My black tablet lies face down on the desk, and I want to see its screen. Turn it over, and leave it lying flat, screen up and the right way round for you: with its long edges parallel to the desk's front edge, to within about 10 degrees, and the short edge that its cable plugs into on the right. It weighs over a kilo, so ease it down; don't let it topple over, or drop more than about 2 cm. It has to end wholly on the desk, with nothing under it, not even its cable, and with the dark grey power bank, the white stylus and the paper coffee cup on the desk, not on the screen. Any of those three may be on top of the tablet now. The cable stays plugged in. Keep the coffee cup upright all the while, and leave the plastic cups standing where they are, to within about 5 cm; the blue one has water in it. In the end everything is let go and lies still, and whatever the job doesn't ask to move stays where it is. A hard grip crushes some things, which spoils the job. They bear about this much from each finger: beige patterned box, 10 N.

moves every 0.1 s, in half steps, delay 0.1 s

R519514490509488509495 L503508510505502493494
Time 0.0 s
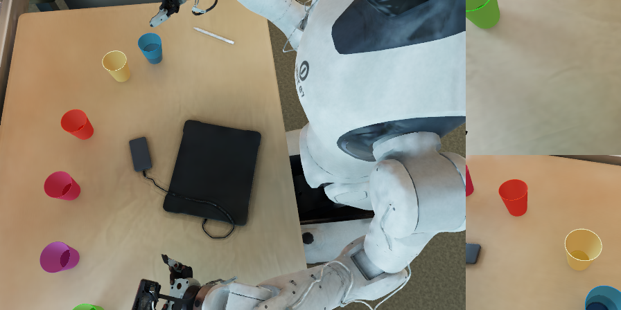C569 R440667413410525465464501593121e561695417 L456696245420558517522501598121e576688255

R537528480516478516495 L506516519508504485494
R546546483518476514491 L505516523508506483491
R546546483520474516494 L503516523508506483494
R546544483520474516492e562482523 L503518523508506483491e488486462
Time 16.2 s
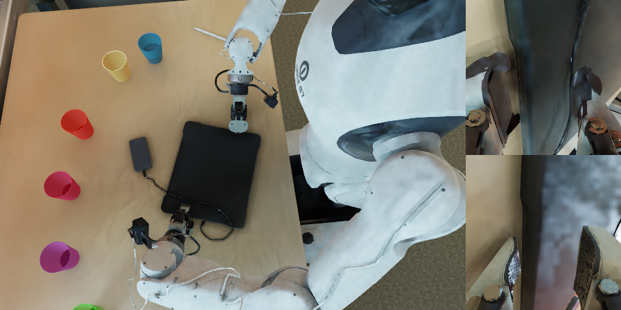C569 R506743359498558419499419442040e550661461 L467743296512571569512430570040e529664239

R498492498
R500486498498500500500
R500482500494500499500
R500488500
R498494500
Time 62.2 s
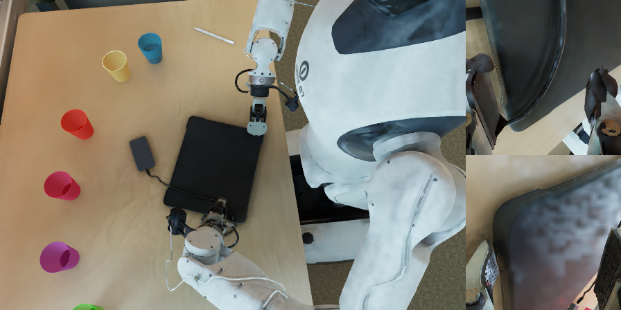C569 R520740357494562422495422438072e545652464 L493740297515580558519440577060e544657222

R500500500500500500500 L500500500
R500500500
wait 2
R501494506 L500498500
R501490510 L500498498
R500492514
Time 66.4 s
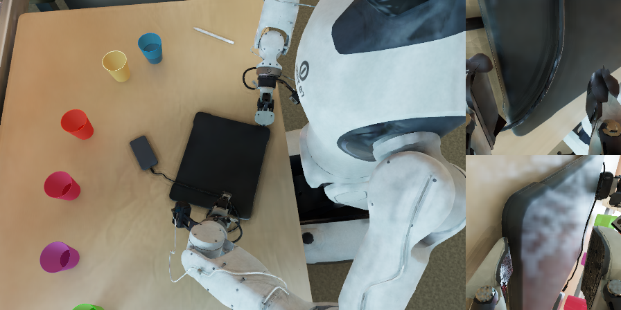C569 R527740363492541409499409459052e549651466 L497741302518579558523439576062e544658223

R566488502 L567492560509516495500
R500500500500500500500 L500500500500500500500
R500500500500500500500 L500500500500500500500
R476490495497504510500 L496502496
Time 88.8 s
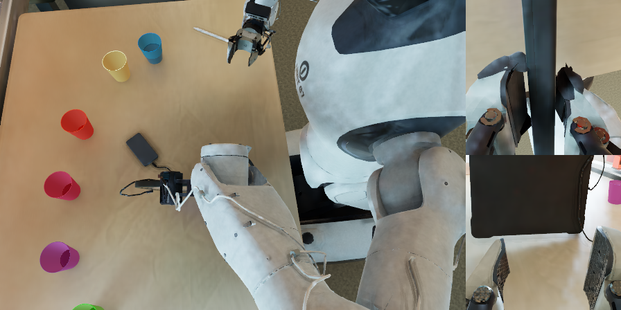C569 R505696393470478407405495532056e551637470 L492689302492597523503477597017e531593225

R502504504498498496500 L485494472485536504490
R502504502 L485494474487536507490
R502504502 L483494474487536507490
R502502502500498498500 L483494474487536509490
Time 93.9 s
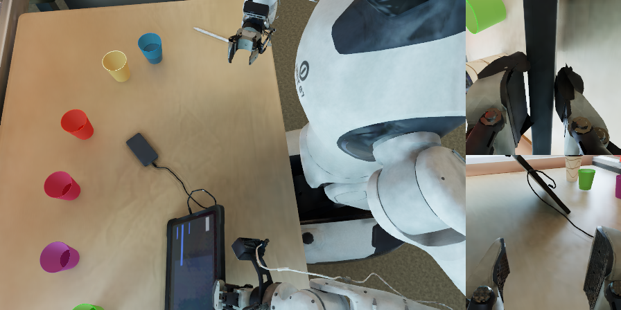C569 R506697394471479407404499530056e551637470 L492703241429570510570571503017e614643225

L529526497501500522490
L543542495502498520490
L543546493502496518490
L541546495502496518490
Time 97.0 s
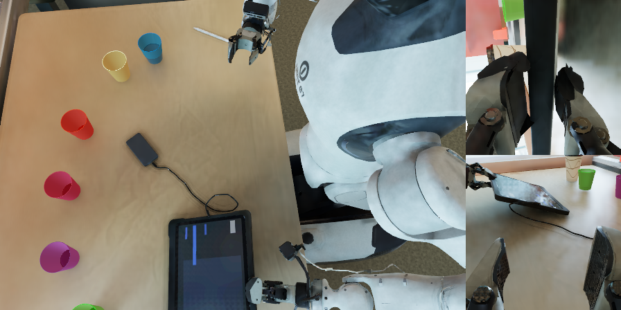C569 R506697394471479407404499530056e551637470 L510727242404526510526596503017e625652243

L515544506496502496514
L515550508495504487500
L507542507494504479515
L501534506493504471505
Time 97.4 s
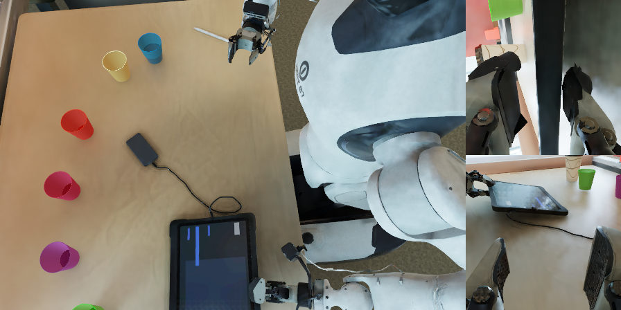C569 R506697394471479407404499530056e551637470 L513735242405531509531595500030e624654244

L495520507494504467513
L491512507494504465511
L491508507494504465517
L491508509494504467511
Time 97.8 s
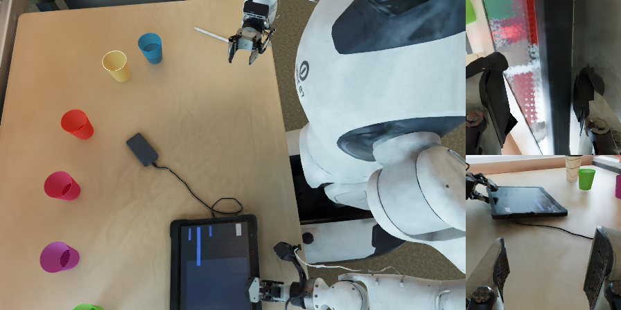C569 R506697394471479407404499530056e551637470 L513740242416554508554584496046e623651239

L497504508496504469514
L503502506496504469509e478482463
L510502503495504473508e482482468
L512502503497504477500
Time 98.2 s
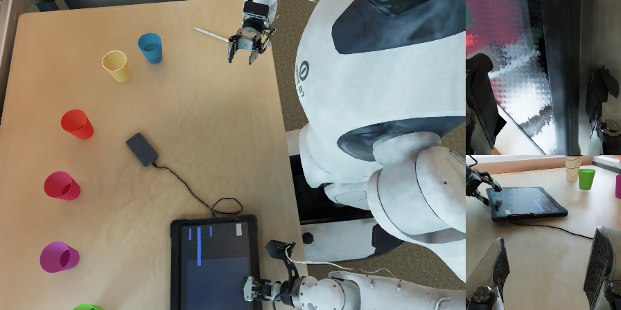C569 R506697394471479407404499530056e551637470 L513742243431572507572569493063e619648233

L514502502498502484500
L518504500499502488500
L518508500499502492500
L520506502
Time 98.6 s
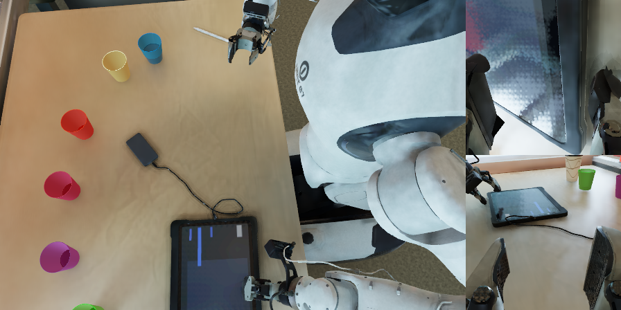C569 R506697394471479407404499530056e551637470 L515742242438578506578562492065e618646230

L522504503
L524504501
L522504501
L522504503
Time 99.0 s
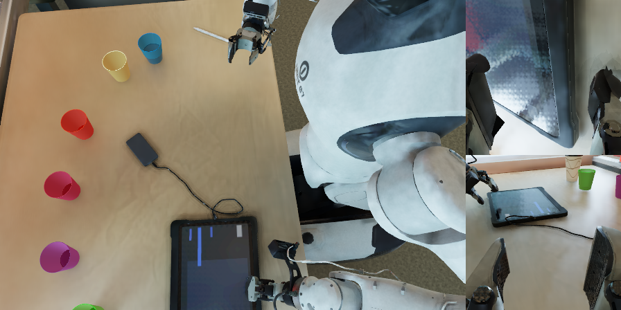C569 R506697394471479407404499530056e551637470 L517741242439579506578562491065e619644231

L516506502
L512506503
L508506503
L508506503
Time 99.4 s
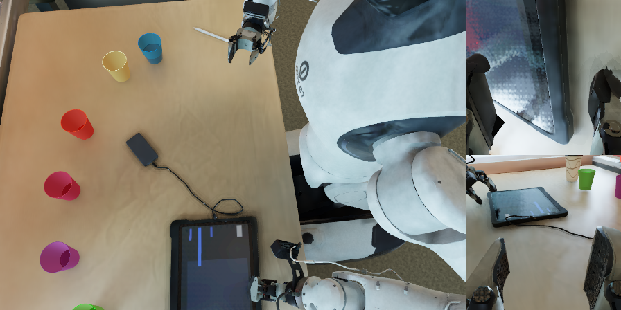C569 R506697394471479407404499530056e551637470 L519741242439579506578562491065e620643231

L508506503
L508506503
L508506503
L506504501
L504502500
hold
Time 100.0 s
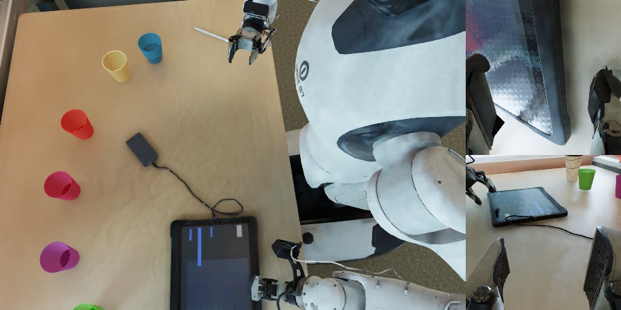C569 R506697394471479407404499530056e551637470 L519742243439579506579561491065e620643231

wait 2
L511466495
L519430490
L526414483
L531416477
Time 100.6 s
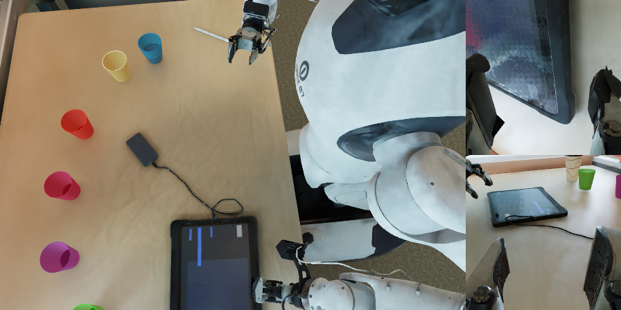C569 R506697394471479407404499530056e551637470 L522733241440580507579561491065e624636232

L535420472e530410522
L536420470e525408525
L522452482
L507484493
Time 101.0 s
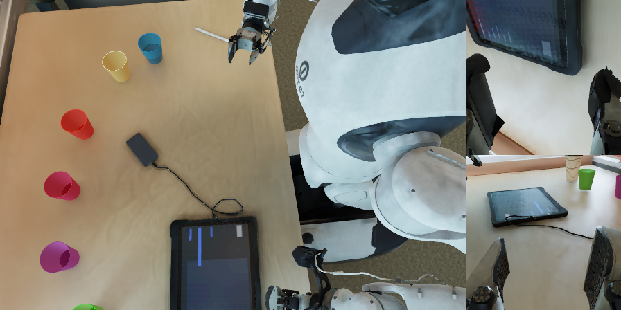C569 R506697394471479407404499530056e551637470 L529718236440580507579560491065e630621236

L498496502
L498498502
hold
hold
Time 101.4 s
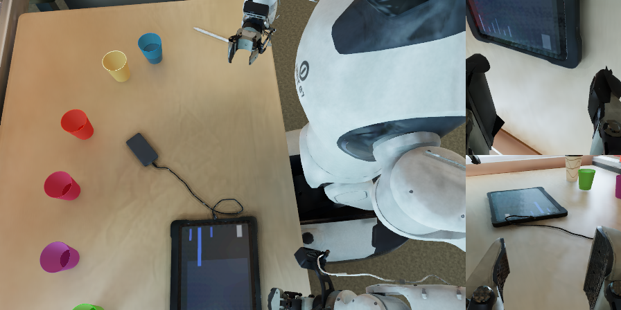C569 R506697394471479407404499530056e551637470 L529717235440580506579560491065e630619237

hold
hold
hold
hold
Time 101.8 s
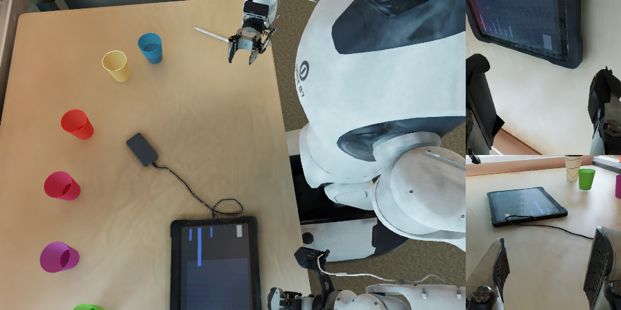C569 R506697394471479407404499530056e551637470 L529717236440580506579561491065e630619237

hold
hold
hold
hold
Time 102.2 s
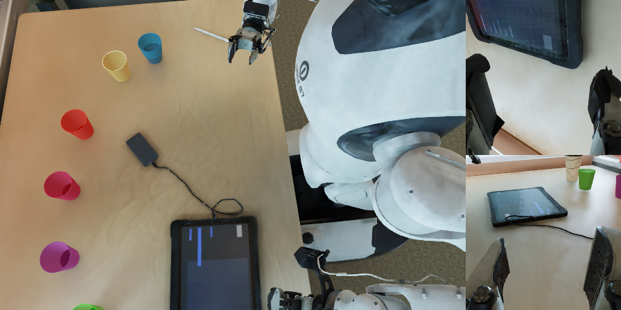C569 R506697394471479407404499530056e551637470 L529717236440580506579561491065e630619237

done
